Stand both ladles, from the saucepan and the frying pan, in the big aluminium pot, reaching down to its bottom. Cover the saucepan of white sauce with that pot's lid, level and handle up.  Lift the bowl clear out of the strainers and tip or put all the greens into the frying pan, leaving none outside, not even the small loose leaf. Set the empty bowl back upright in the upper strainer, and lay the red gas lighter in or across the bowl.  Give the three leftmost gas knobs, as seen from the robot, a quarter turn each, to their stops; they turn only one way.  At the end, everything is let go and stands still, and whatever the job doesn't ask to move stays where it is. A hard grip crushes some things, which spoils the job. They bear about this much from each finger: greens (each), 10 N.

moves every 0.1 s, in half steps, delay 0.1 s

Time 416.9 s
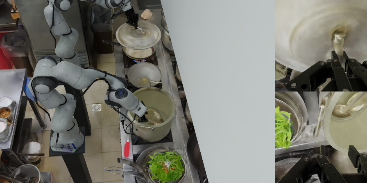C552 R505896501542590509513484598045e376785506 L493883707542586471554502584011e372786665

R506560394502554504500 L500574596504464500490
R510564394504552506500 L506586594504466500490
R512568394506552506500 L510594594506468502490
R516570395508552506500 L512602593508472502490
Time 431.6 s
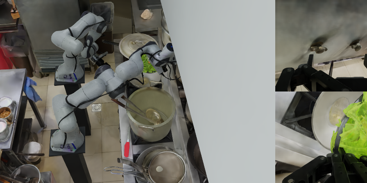C552 R533921631484595528444468577005e451842537 L436999712573544448472450418088e411879720

hold
L502494502
L502494502
L500496500
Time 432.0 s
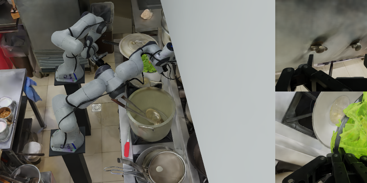C552 R534921631484595528445469577005e451843538 L437999712573543447471450418088e410880720

L500496500
L500496500
L500496500
L500496500
L500496500
L500496500
R502502496498498496495 L500496500
R508506492498498492495 L500496500
R527516485493498482495 L500496498
R541526480489500472495 L498496498
R555536472484500461495 L498498496
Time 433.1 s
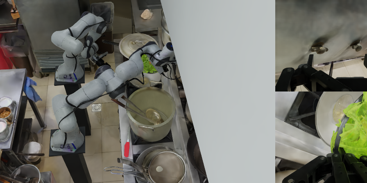C552 R537923630490596525443474578005e451842538 L437999713573543448471450418088e410879720

R559540468480500455495 L496498496
R555528468478500453495
R549516468478500453495
R539498472478500453495
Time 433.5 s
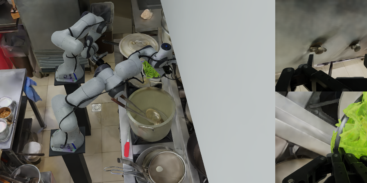C552 R548929626515598514440498580005e449841541 L437999712573544447472449419088e411879720

R531484471478500455495
R523474473480498455495
R517468475480498457495
R509466476482498459495
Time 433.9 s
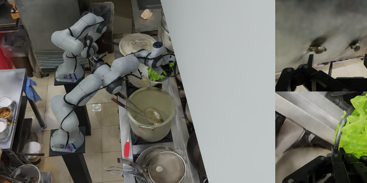C552 R553928624534594504441517579005e445837544 L436999712573544447472449419088e411879720

R503466478482500459495
R495466484484498461495
R489466486483498463495
R480466489485498465495
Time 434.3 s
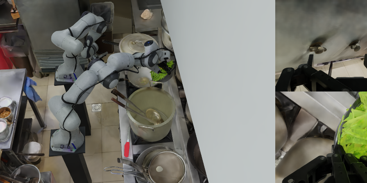C552 R553925624551586496447536577005e439833549 L437999712573544447471449419088e411879720

R476466491485498467495
R472466493487498469495
R468466493487498469495
R468466493487496471495
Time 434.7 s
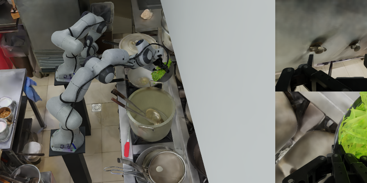C552 R550921626564576489454550573005e432829554 L437999712573544447471449419088e411879720

R466468493489496472495
R466468493489496474495
R466470493489498476495
R464470493489498476495
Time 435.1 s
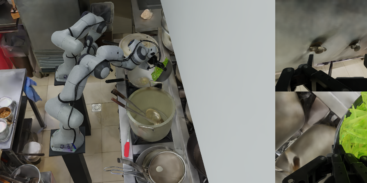C552 R545919629574565486461560570005e425828558 L436999712573544447471450418088e411879720

R464468491487500475495
R464468489487500475495
R464466489487500477495
R464466489487500477495
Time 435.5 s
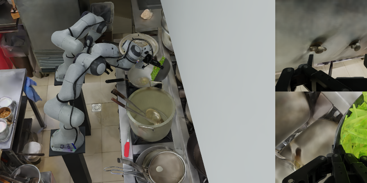C552 R539917632582555483468567567005e419827562 L436999712573544447471450418088e411879720

R466466489487500475495
R464466489485500475495
R464468491485498473495
R462468494485496471495
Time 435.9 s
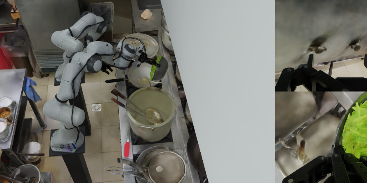C552 R533914634587544480476574563005e413827565 L436999712573544447471450418088e411879720

R460470498485496471495
R458472500485494469495
R458472504483492469495
R458474506483490467495
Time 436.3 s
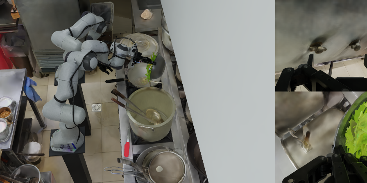C552 R525910638594529481486581557005e405827569 L436999712573544447471450418088e411879720

R456474506483490465495
R456478506485488465495
R454482504485486465495
R452488502485484467495
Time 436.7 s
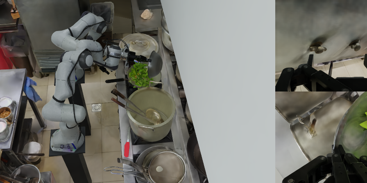C552 R516907643598512487496585553005e397829572 L436999712573544447471450418088e411879720

R452490498485484467495
R470494489487490475495
R475496487489490478495
R479496485489488480495
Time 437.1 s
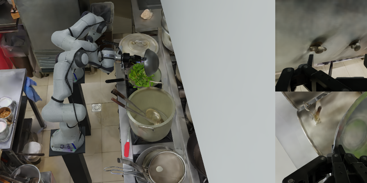C552 R509907646600500493504587550005e391831574 L436999712573544447471450418088e411879720

R481496485489488480495
R487498479491492484495
R489498480491494486495
R493496480491494486495
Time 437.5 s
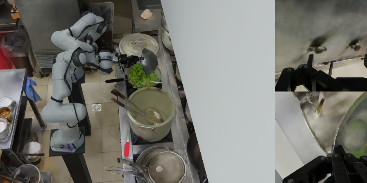C552 R505907647600493498507587549005e388832574 L436999712573544447471450418088e411879720

R493496480491494486495
R493496480491494486495
R493496480491494486495
R491496480491494486495
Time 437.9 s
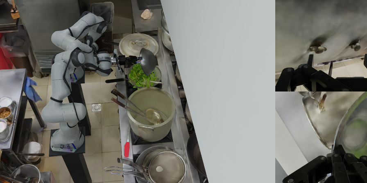C552 R502907647599488501510587548005e386833575 L436999712573544447471450418088e411879720

R497496478492496490495
R503496476492498492495
R509496474492500494495
R513496475492500496495
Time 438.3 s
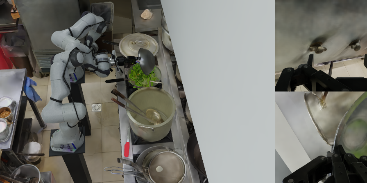C552 R500907648599485503512587547005e384834575 L436999712573544447471450418088e411879720

R513496475494500496495
R513496475494500496495
R511498478494500498495
R505500486
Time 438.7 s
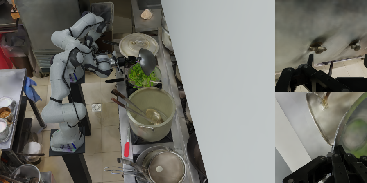C552 R502906645598483503514588545005e384834575 L436999712573544447471450418088e411879720

R500502494
hold
R498502504
R500502504
